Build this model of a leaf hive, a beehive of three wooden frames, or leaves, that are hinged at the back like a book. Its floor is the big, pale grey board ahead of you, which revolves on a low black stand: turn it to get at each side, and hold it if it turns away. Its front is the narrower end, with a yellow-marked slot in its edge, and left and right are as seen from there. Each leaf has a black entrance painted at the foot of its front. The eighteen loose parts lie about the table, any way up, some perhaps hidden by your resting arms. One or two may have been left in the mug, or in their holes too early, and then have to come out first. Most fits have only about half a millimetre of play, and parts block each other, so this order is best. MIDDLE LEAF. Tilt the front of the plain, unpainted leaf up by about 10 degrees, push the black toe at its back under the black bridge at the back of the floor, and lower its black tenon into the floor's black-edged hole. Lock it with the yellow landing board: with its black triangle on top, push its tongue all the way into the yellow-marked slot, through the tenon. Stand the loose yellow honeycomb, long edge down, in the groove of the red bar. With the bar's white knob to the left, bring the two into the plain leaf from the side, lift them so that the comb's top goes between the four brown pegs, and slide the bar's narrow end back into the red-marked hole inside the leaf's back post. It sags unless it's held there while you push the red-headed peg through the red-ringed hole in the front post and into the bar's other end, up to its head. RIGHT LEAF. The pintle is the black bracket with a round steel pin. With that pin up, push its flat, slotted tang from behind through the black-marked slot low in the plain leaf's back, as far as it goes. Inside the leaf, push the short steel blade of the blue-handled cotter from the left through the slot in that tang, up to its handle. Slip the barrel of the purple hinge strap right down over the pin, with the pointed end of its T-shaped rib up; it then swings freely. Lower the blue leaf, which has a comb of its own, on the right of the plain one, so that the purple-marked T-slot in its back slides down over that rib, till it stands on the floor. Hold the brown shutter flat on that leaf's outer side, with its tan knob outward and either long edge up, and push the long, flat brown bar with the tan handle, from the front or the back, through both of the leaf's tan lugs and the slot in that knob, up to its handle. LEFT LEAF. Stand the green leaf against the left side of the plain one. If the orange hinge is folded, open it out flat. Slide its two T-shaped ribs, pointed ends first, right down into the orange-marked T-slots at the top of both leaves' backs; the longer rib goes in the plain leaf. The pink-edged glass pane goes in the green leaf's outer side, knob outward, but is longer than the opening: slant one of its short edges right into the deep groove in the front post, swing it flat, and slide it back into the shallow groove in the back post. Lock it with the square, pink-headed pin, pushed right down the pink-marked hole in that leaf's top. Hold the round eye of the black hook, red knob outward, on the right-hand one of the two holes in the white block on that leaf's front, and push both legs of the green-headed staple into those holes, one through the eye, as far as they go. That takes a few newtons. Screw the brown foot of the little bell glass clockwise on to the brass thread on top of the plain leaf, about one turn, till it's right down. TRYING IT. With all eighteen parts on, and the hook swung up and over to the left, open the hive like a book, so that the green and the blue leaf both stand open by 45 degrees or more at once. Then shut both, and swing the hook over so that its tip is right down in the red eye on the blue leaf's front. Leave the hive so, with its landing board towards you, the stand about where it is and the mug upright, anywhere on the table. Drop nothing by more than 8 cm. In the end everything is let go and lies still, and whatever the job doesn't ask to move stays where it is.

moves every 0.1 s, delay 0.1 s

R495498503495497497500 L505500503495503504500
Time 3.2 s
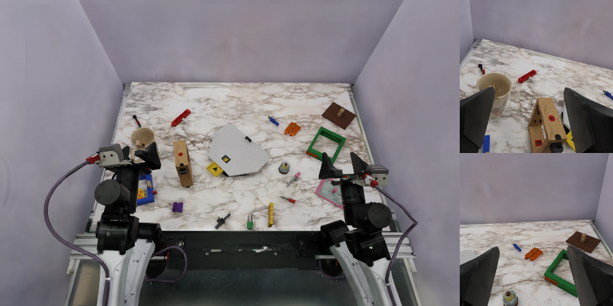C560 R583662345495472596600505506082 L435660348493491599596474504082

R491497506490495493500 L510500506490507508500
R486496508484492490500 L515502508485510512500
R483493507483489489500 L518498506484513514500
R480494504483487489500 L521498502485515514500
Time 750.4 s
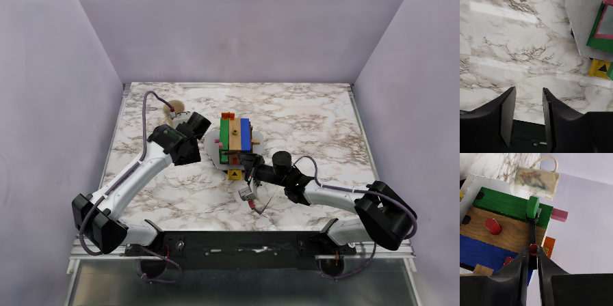C560 R507701360413532538466406500011 L466693353488586549597501523031

R485480501500501491500
R484479502501501491500
R482479502502501492500
R479480502503501492500
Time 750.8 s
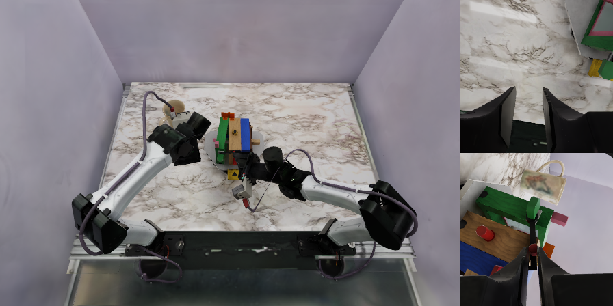C560 R503699359418542538456410504011 L466693353488586549597501523031

R476481503503501493500
R476484504504501493500
R476486504504501493500
R477489504504501493500
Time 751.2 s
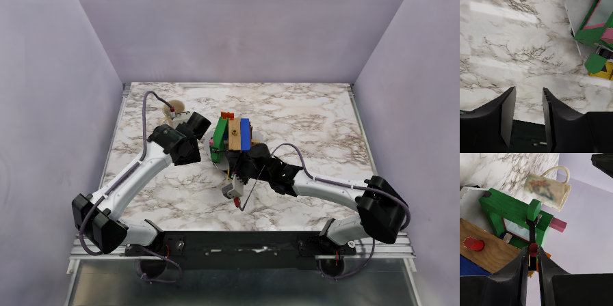C560 R496698359422550539448415506011 L466693353488586549597501523031

R479491504504500494500
R484491504504500496500
R487493503504499496509
R489495502503499496500
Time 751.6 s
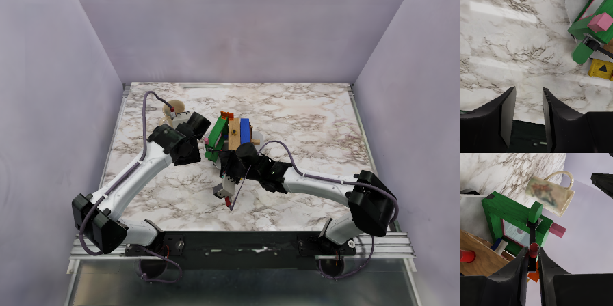C560 R491699360426554540443418506012 L466693353488586549597501523031

R489497502503499496500
R492497501503499497500
R493499501502499497500
R493501501502499496500
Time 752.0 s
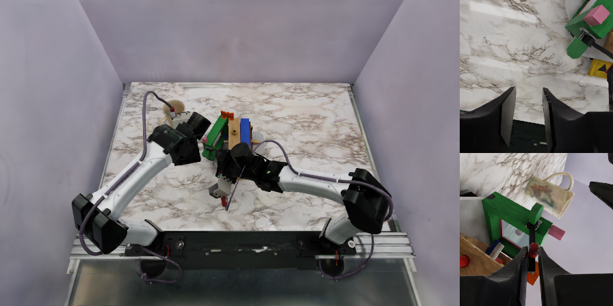C560 R489699360427555541442419505012 L466693353488586549597501523031

R492503501501499495500
R494503500501498496500
R497503500501498496500
R499503499500498497500
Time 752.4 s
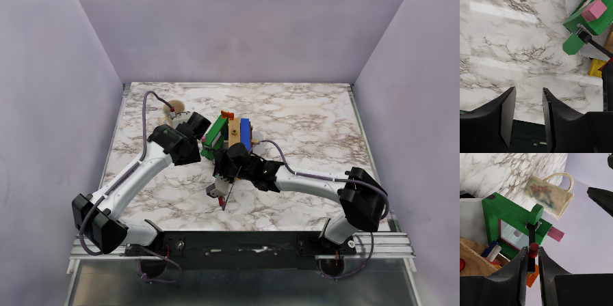C560 R487699361428555542441420504013 L466693353488586549597501523031

R499503499500498497500
R499503499500498497500
R499503499500498497500
R499503499500498497500
R499503499500498497500
R499503499
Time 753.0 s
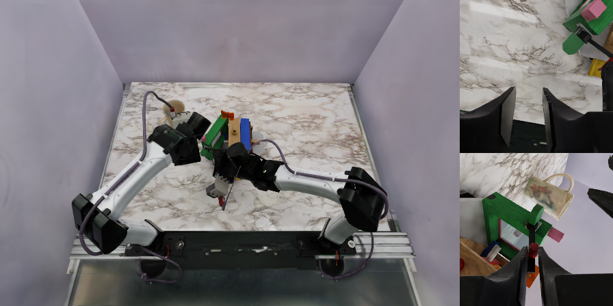C560 R487699361429556542439421504013 L466693353488586549597501523031

R500503499
R500503499
R500503499
R500502499
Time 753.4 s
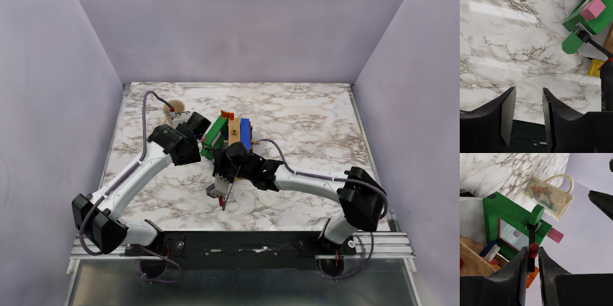C560 R487699361429557542439421503013 L466692353488586550597501522031

R500502499
R500502499
R500502499
R500502499
R500502499
R500502499
R500502499
R500502499
R500502499
R500502499
R500502499
R501502499
R509501497500500503500
R517500496500499507500
R525499495500498510500
R530496494501498512509
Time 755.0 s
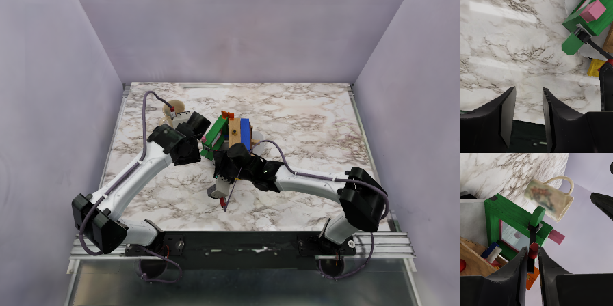C560 R489701359426555539441419502013 L466692353488586550597501522031

R531491498502500513500
R530487500503501513500
R522482502504501512500
R517475504505501513500
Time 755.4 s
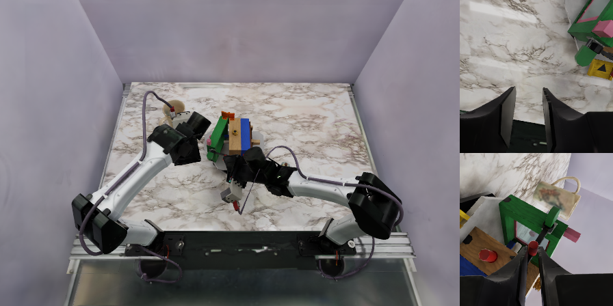C560 R498706358423554535444417505012 L466692353488586550597501522031

R513469505507501515500
R511470504507502514500
R511471505507502513500
R510471505507502513500
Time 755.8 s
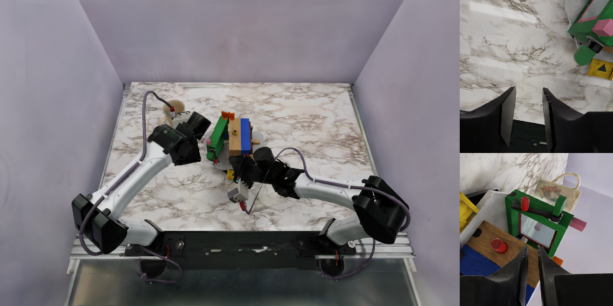C560 R501705358420549534449414504012 L466692353488586550597501522031

R511472506507502512500
R512473506507503512500
R511472505507502512500
R511473505507502512500
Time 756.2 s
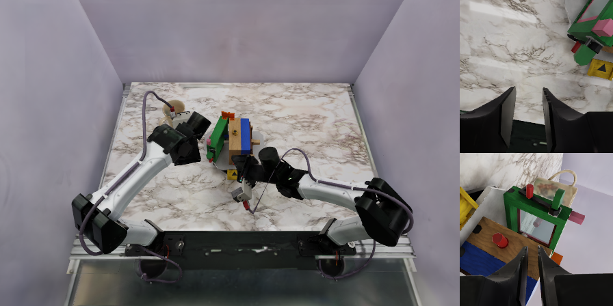C560 R504704358418546534453412504012 L466692353488586550597501522031

R509474505506503511500
R506474504507503510500
R504474504506503509500
R504475504506503508500
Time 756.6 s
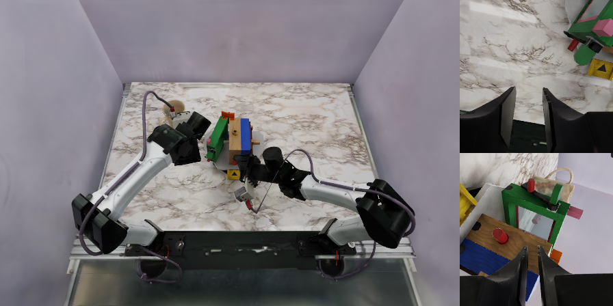C560 R505704359416543533455411503012 L466692353488586550597501522031

R504476504506504508500
R505476504506504508500
R505478505505504507500
R504484505504504505500
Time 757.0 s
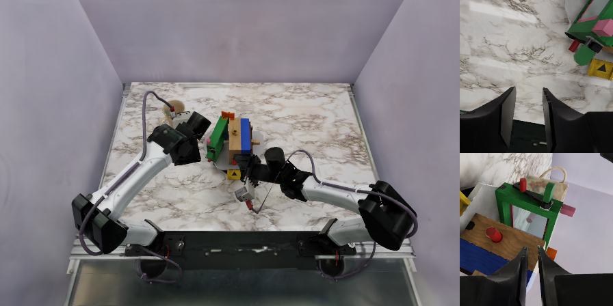C560 R505699358414538535460408501012 L466692353488586550597501522031

R502493505502503502500
R502500504
R501504502
R501505501
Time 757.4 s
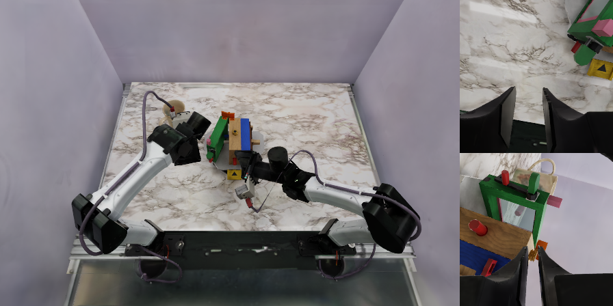C560 R506697360414535538462407499012 L466692353488586550597501522031

R500504500
R500504499
R500504499
R500504499
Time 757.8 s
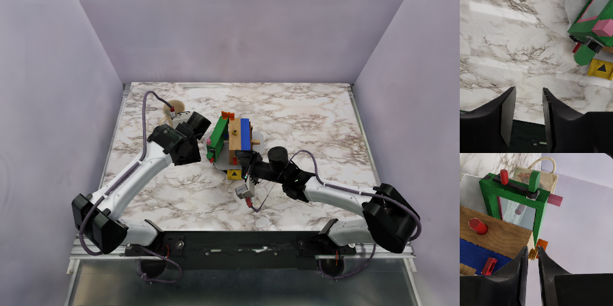C560 R506697360414535538462407499012 L466692353488586550597501522031

R500504499
R500504499
R500504499
R499503499
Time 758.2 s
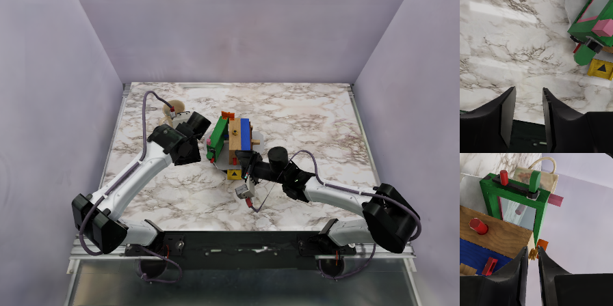C560 R506697360414535538462407499012 L466692353488586550597501523031

R499503500
R499503499
hold
hold
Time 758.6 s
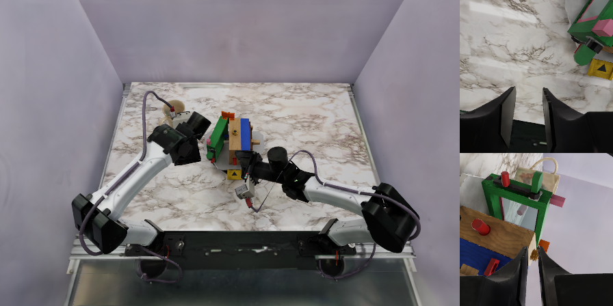C560 R506697360415535538462408500012 L466692353488586550597501523031

hold
hold
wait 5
R502491502502501502490 L499502496499507505495
R503483502503501504490 L498503492499513509495
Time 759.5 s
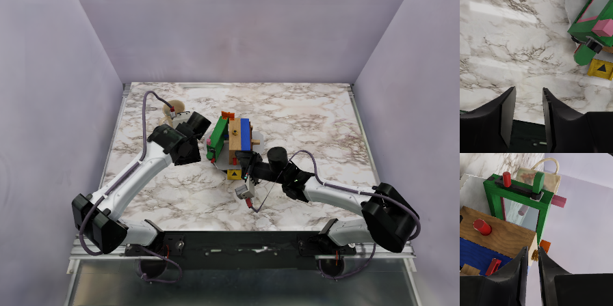C560 R506698360415536538461408500007 L466692353488586550597501522030

R504474503505502506493 L497505489498519514500
R505466503506502509500 L495507487498523517500
R508453503508503512540 L494508486498524518500
R511445504510504514540 L491510486497523519500
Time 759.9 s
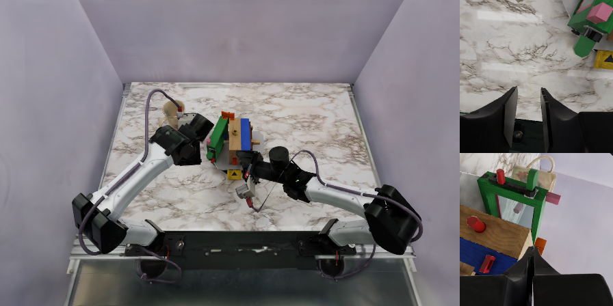C560 R507694360414532540464407498007 L467693351489586550599510505027

R510446504510503514540 L490508488498519516500
R515445505508504515516 L490506489499518516500
R520446507506505516512 L490507489499518516500
R520450506504505515505 L490506489499517515500
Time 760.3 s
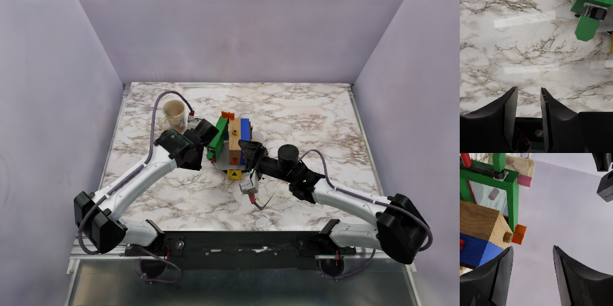C560 R511682362413521545473404494053 L467695349488586550597521488027

R524453506502505515500 L490506489499519517500
R526459506498505515500 L490506489499521518500
R531475511491506513500 L491507488499524520500
R534490513485506511500 L492508489499525520500
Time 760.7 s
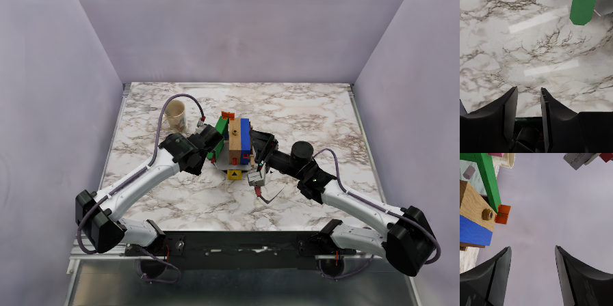C560 R520673365416512553484401496053 L467696347486585551590532470027

R532507512479505509500 L492507490499525520500
R529518510476505507500 L492506492500525520500
R526522505474504507500 L493506494500525520500
R525523503474504507500 L494506494500525521500
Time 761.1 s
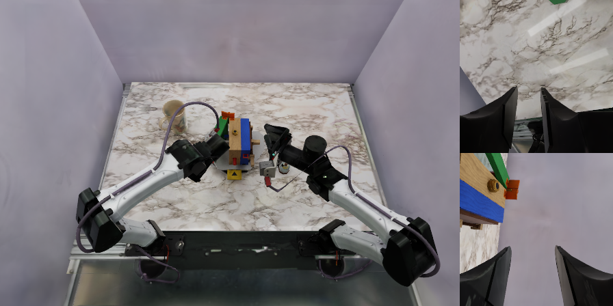C560 R531678371420518558490402518053 L467699345485584552574544450027

R525524500474505507500 L495506496500525521500
R523525499474505508500 L496506496500525521500
R521526496474505508500 L496508498499525522500
R521526495474505508500 L496509498499525523500
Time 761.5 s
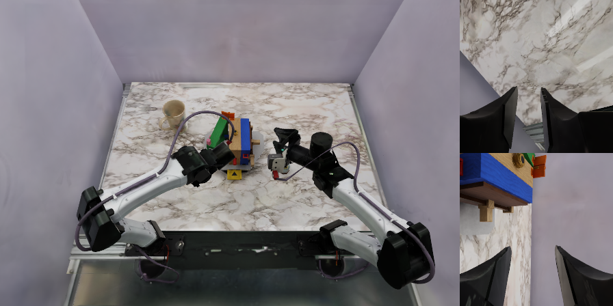C560 R540687373425529559498409542053 L469699344485583554554553434027

R520527493474505509500 L497510499499525523500
R519528491474505509500 L498511500499525523500
R517528490474506510500 L499511501499525523500
R516530488474506511500 L500510502499525524500
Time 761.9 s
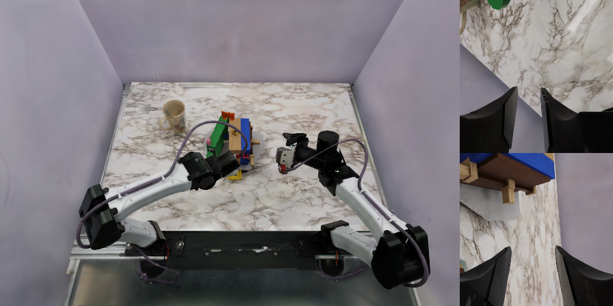C560 R549695372428538558508421561053 L470701344485581556529558424027

R515530487473507511500 L501510502499525524500
R515531485473507512500 L502510503499525524500
R514532483473507512500 L502510503499525524500
R513531482473508513500 L502510504499525524500
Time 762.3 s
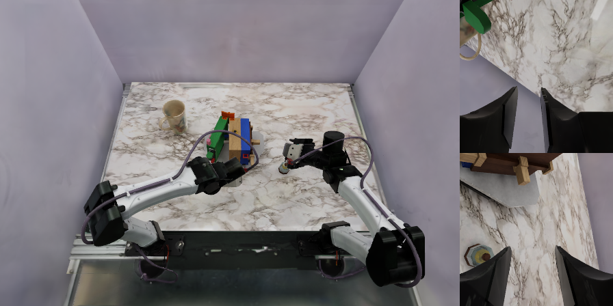C560 R555703371430544557522438575053 L473704345484580558501559419027

R511530481474508514500 L503510505499525524500
R510529481474508514500 L503510505499525524500
R508529481475509515500 L504509506499525525500
R507529481475509516500 L505509506499525525500
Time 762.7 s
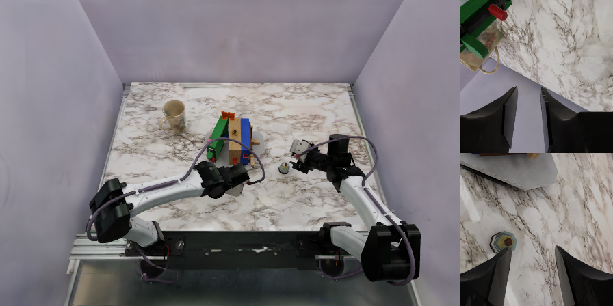C560 R561711367432550554537459583053 L475706347483578560474555421027

R505529481476509517500 L506510507500525525500
R505528482477510517500 L506510507500525525500
R502529484480510517500 L506510507500524524500
R499527487483509516500 L506508506500522523500
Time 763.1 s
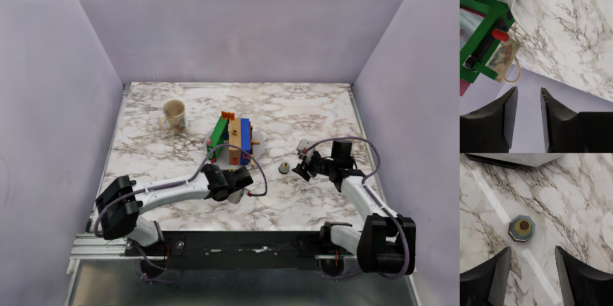C560 R565721363433553552552484584053 L479708350483576562448547428027

R497522492488508514500 L504507505500519520500
R495510498494505511500 L504508505500519521500
R495499501499502508500 L504508505500518520500
R495493503502500506500 L503509504500517520500
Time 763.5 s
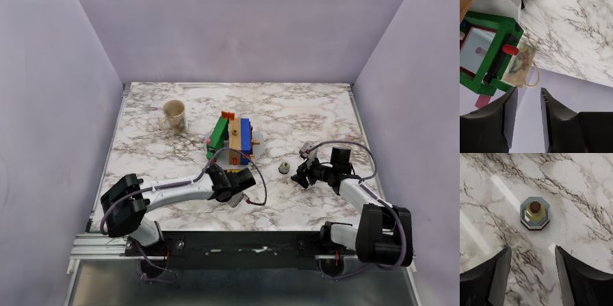C560 R565728360433554551560498580053 L483709353484575565432539438027

R495493502502499504500 L502508503500515518500
R495494501501498504500 L501507502501514517500
R495495500501498504500 L501507502501513516500
R496496500501498503500 L500507502501513516500
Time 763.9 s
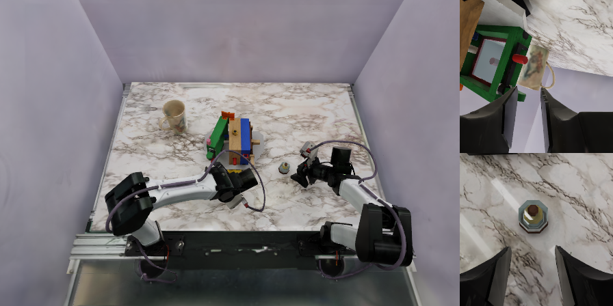C560 R565727360432552551560499580053 L485710355484573566422532446027

R497497500 L499508501500512516500
L497506499500509513500
L495506498501506511500
L493505497501504509500
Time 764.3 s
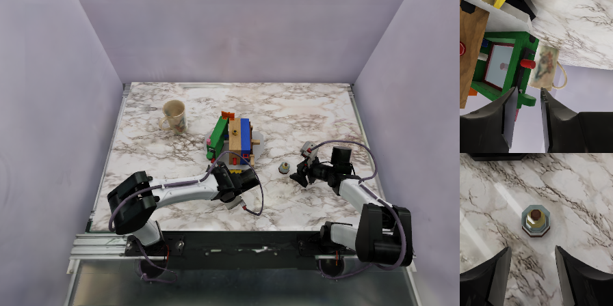C560 R564726360430550551559500581053 L487711356485573567416526452027

L492505496501503508500
L491505495501502508500
L490505495501502508500
L492504496500502507500
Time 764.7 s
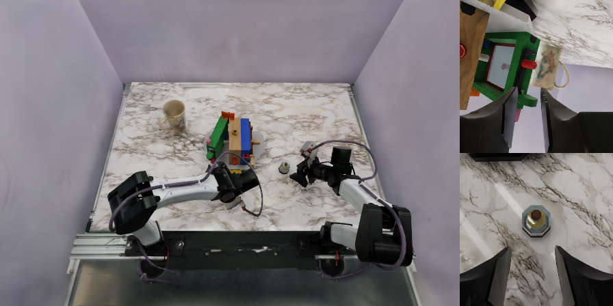C560 R564726360430550551559500581053 L486712356483572568415524453027

L495502497500501505500
L497500498500501503500
L497500499
L498501499
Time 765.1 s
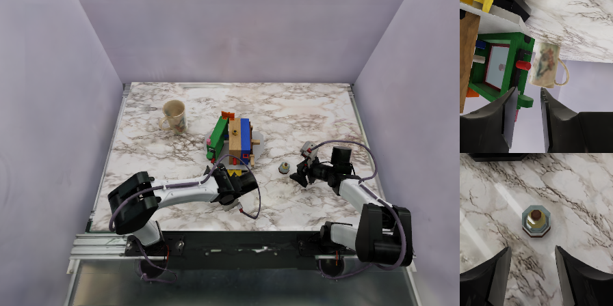C560 R564726360430550551559500581053 L486712355482571568413521455027

hold
hold
hold
hold
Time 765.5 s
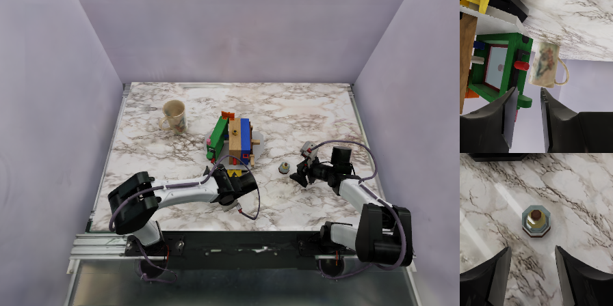C560 R564726360430550551559500581053 L485712355481571568413520455027

L499502502
L499505503500501498500
L499507505500502497500
L500507507500502495500
L503504509500502494500
L504502511500501492500
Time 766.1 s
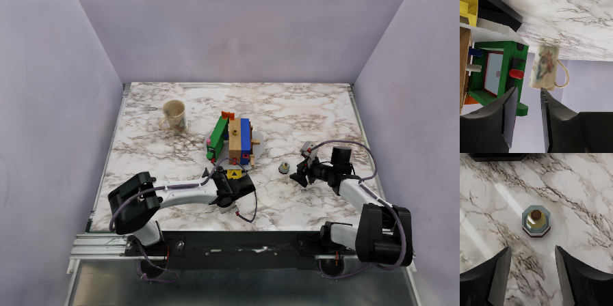C560 R564726360430550551559500581053 L484716355481571568411517457027

L505502511500501492500
L505502509500501492500
L505502509500501492495
L505503509500500492495
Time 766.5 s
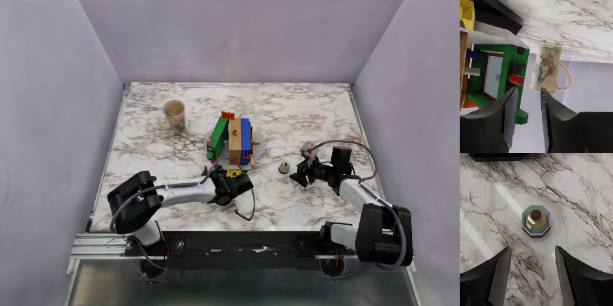C560 R564726360430550551559500581053 L483717357482570569411518458026

L505503509499500493500
L505503509499500493500
L505505509499500494500
L504506508499500494500
